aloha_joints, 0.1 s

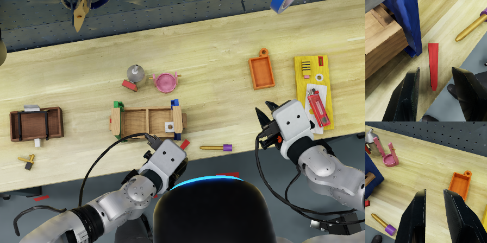R joints -28 -73 68 -19 61 -16 -22, 260 -136 131, 78 39 -49, 44 -90 -1, 18. L joints -32 45 -72 -1 -43 10 15, 205 32 10, 49 -52 -71, -72 -69 0, 35. Camera 103 32 1029, 17 -2 -99, -11 -99 0
[-0.560, 0.779, -1.261, -0.024, -0.751, 0.172, 0.270, 0.43, -0.486, -1.267, 1.195, -0.330, 1.070, -0.288, -0.383, 0.22]

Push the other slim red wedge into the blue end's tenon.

[-0.567, 0.779, -1.260, -0.017, -0.753, 0.179, 0.268, 0.00, -0.486, -1.267, 1.195, -0.330, 1.070, -0.288, -0.383, 0.22]
